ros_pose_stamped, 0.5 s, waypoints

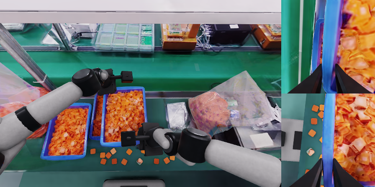R 316 -38 181, 4 49 -87, 99 8 10, 16. L 548 76 173, 19 -18 -97, -98 -13 -17, 19. Camera 198 -35 753, 49 -2 -87, -1 -100 1
right_pose: {position: {x: 0.3164, y: -0.0380, z: 0.1808}, orientation: {x: -0.646, y: -0.719, z: -0.204, w: 0.152}}
right_gripper: {position: 0.0163}
left_pose: {position: {x: 0.5479, y: 0.0761, z: 0.1731}, orientation: {x: 0.740, y: -0.660, z: 0.130, w: 0.004}}
left_gripper: {position: 0.0192}

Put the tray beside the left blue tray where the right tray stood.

right_pose: {position: {x: 0.3522, y: -0.1425, z: 0.1626}, orientation: {x: -0.655, y: -0.715, z: -0.196, w: 0.147}}
right_gripper: {position: 0.0003}
left_pose: {position: {x: 0.5834, y: -0.0339, z: 0.1595}, orientation: {x: 0.730, y: -0.670, z: 0.137, w: 0.005}}
left_gripper: {position: 0.0063}
